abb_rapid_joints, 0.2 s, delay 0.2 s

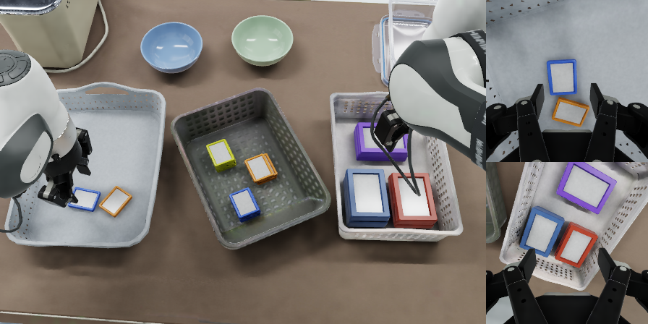R joints 0 -11 18 -129 5 118 -12, 453 -237 170, 0 -1 -100, 47 -88 0, 77. L joints -4 -21 -12 -156 -3 137 -89, 379 338 57, 2 4 -100, 98 -19 1, 56. Camera 11 -2 858, 48 4 -88, 8 -100 -1
T_ROB_R: MoveAbsJ [-0.5,-11.4,18.2,-129.2,4.7,117.6,-11.6], vmax, fine, tool0;
T_ROB_R: g_MoveTo 76.9;
T_ROB_L: MoveAbsJ [-3.7,-20.9,-12.3,-156.2,-3.0,136.8,-88.6], vmax, fine, tool0;
T_ROB_L: g_MoveTo 56.1;

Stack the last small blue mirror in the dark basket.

T_ROB_L: MoveAbsJ [-3.8,-19.6,-11.5,-158.4,-4.8,140.4,-89.2], vmax, fine, tool0;
T_ROB_L: g_MoveTo 56.7;
